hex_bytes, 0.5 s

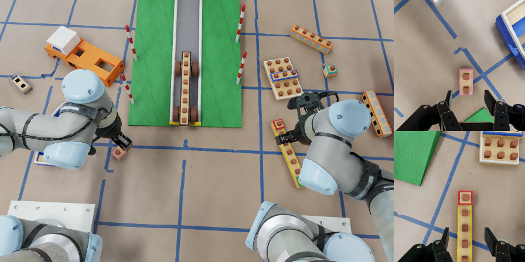R 293 829 332, -7 97 25, 96 0 28, 62. L -224 823 315, 0 100 0, -77 0 64, 59. Camera 900, 1 92 39, 100 -1 0

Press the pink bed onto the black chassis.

8008008008008008004A8809800831800800800519
